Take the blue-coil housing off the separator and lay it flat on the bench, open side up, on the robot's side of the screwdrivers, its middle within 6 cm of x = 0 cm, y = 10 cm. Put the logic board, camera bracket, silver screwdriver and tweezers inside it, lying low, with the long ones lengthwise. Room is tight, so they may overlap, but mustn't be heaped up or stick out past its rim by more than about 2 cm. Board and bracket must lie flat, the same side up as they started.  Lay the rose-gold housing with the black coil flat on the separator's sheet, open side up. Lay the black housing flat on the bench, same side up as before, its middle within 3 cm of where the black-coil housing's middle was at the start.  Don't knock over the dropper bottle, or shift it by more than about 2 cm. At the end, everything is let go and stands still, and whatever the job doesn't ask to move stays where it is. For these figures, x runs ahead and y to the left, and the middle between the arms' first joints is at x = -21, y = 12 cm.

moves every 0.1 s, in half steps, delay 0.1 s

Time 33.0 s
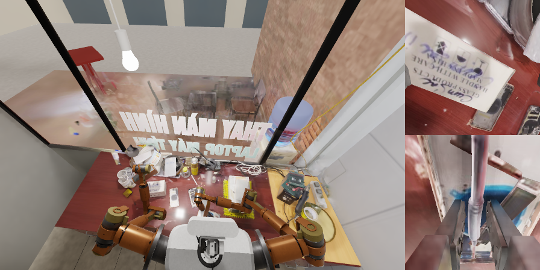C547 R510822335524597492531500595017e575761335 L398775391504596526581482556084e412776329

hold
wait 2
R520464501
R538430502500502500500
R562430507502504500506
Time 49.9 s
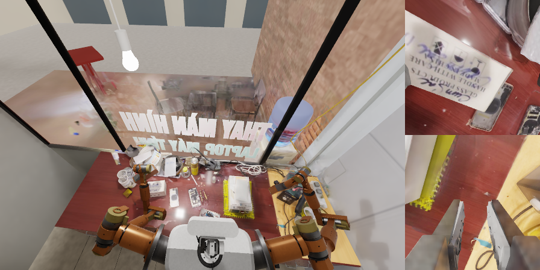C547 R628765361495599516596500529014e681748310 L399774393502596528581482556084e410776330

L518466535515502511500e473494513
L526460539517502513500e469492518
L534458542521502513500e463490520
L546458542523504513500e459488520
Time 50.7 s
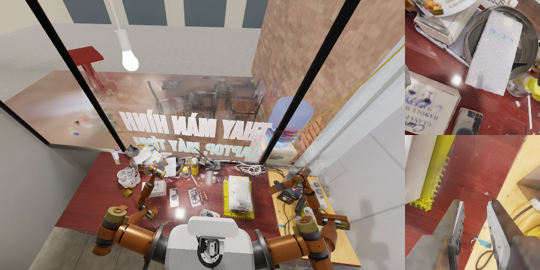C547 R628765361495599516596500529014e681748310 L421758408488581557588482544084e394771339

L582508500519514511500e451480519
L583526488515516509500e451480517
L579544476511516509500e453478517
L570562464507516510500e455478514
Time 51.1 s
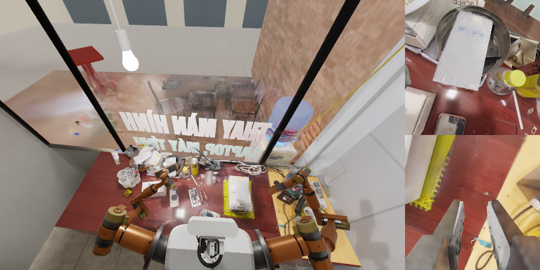C547 R628765361495599516596500529014e681748310 L437763406489574566593483534084e385767342

L560578453503516510500e457480512
L547590441498516508500e458480510
L533598434496514508500e458480508
L516604431494512508500e462482506
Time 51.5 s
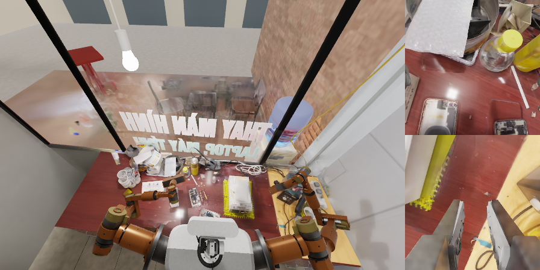C547 R628765361495599516596500529014e681748310 L448781394493574567597488523084e377763344

L502606428490510509500e464482504
L488602425488508509500e466484504
L478594429488508509500e470486502
L470584433490506509500e472488501
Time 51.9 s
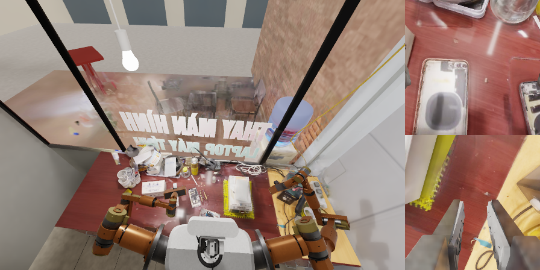C547 R628765361495599516596500529014e681748310 L447802379493578562598495517084e370760345

L469572442490502507500e478490501
L471556451490502507500e482492499
L478540465494502504500e488494499
L487522479e492496500
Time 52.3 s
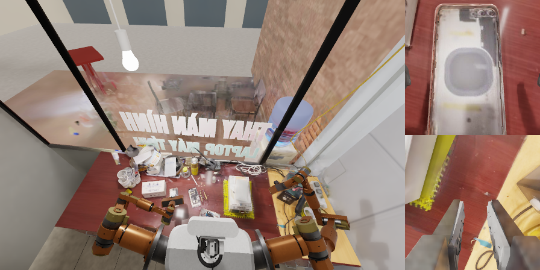C547 R628765361495599516596500529014e681748310 L441815368490581557599500516084e366758345

L494508492e498498500
hold
hold
hold
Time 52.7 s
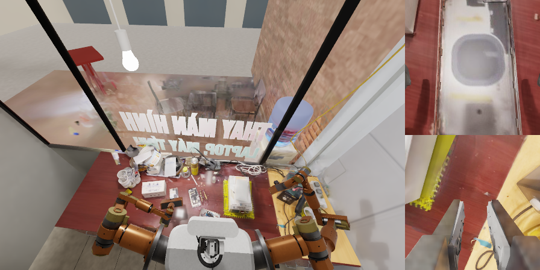C547 R628765361495599516596500529014e681748310 L440816367490582557599501516084e365758345

hold
L502512496498498500500
L504524494
L502516496
L500518500e499516478
L500524500e499518474
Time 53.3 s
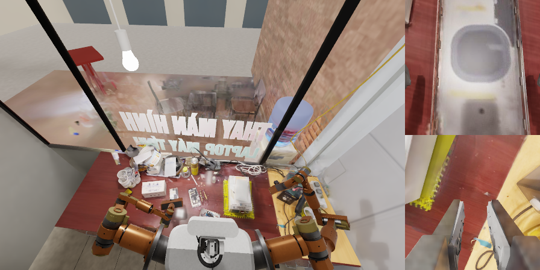C547 R628765361495599516596500529014e681748310 L440820367490582556599501517084e365759343

L500520496
L500512500
L500512500
L500508500500498500483e499508488
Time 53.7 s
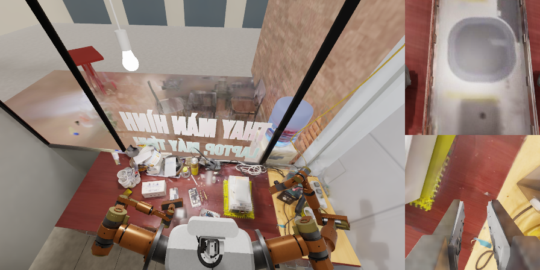C547 R628765361495599516596500529014e681748310 L440822368490581557598499518084e365760341

L498504498500500502483e501508488
L498504496498502502492
L500502496498502502493
L498504496498502502493
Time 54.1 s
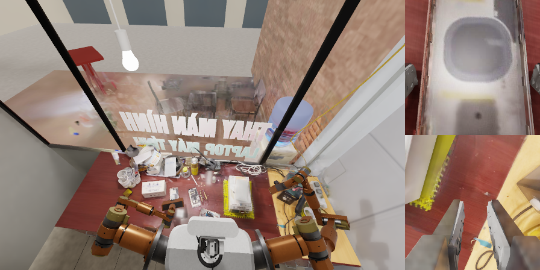C547 R628765361495599516596500529014e681748310 L441822368490581558598499519074e367761341

L520468497498506502490
L542432498498512502490
L568426498500516498490
L582432502502518498490e565508523
L588434501500520500490e573508520
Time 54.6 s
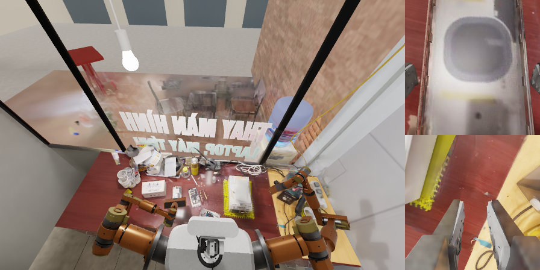C547 R628765361495599516596500529014e681748310 L452810367495582557600501507074e375761345

L588436501500520500490
L588434501500522498490
L588434501500522498490
L588434501500520500490e581492522
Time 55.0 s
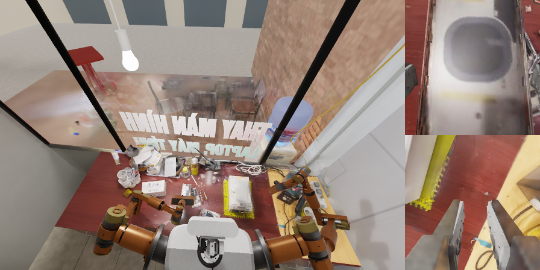C547 R628765361495599516596500529014e681748310 L471796367504582557600501492074e391760351

L588434501502520500490e583492518
L588436499500520498490
L588434501500520498490
L588432501500520498490
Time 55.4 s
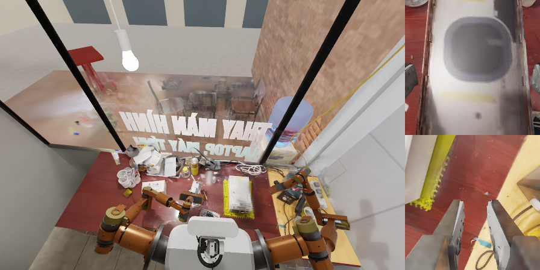C547 R628765361495599516596500529014e681748310 L491781367514582555597500475074e410755357

L588434501500522500490
L588434501502522500490
L586434501502520498490
L550460501500512498490
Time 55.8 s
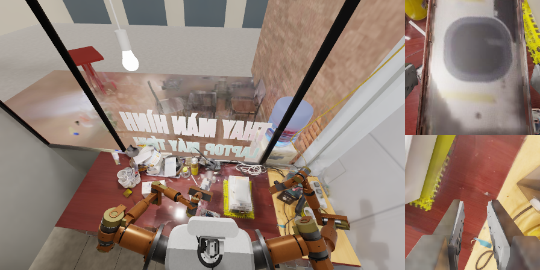C547 R628765361495599516596500529014e681748310 L506769367521582553593501462074e421749361

L514486499
hold
hold
hold
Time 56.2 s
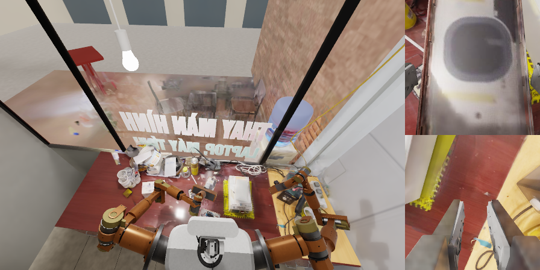C547 R628765361495599516596500529014e681748310 L510768366523582552592499460074e427746363

L512502501500502502490e508496502
L542506498500510502490e524484507
L580512496500518502490e541468512
L610516494498524504490e557452515
L630516495498530504490e569440514
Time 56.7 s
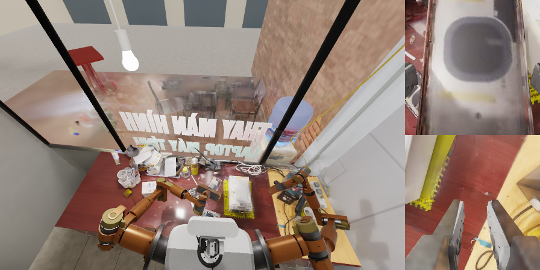C547 R628765361495599516596500529014e681748310 L523771367526583549587502450074e433740364

L638514495500530502490e573434512
L638512497500528500490e574428506
L632506501500526498490e572428502
L618496506502522496490e564432497
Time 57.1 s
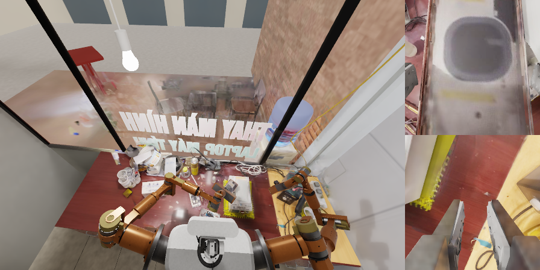C547 R628765361495599516596500529014e681748310 L555774366537584541573501431074e449726366

L601490509502518496490e556442493
L577490508502514496490e542456494
L546492506502508496490e526472495
L516496503e510488497
